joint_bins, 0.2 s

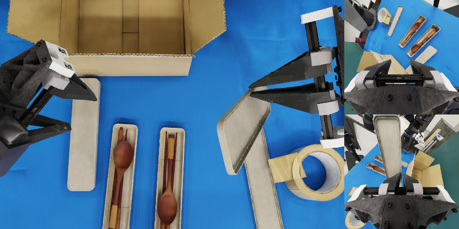R joints 4 -31 36 -1 25 -24, -20 -102 308, -5 87 -49, 89 26 38, 2. L joints -7 -29 38 1 43 47, -36 142 231, -6 -61 -79, -59 66 -46, 60. Camera -135 12 681, 21 -2 -98, 1 -100 2

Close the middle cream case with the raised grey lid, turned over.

121 129 135 133 100 139 0 131 123 127 127 114 111 255
